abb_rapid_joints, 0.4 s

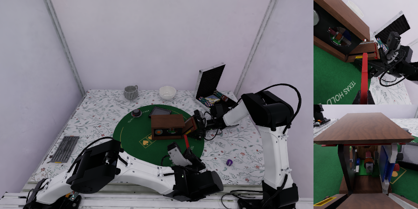R joints 13 129 61 17 -76 -49, 362 -150 35, -6 98 -20, 100 6 0, 86. L joints -88 142 104 -11 -76 -93, 188 -127 98, 98 -12 -18, 4 -71 71, 7. Camera -167 -1 655, 76 2 -65, 2 -100 0
T_ROB_R: MoveAbsJ [13.0,128.5,61.3,17.4,-75.7,-48.6], vmax, fine, tool0;
T_ROB_R: g_MoveTo 85.9;
T_ROB_L: MoveAbsJ [-87.7,141.6,104.3,-10.7,-75.7,-92.8], vmax, fine, tool0;
T_ROB_L: g_MoveTo 7.3;

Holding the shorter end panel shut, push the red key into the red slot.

T_ROB_R: MoveAbsJ [13.0,128.6,61.5,16.7,-75.7,-49.0], vmax, fine, tool0;
T_ROB_R: g_MoveTo 77.1;
T_ROB_L: MoveAbsJ [-86.7,140.9,102.3,-6.2,-74.7,-89.5], vmax, fine, tool0;
T_ROB_L: g_MoveTo 0.0;
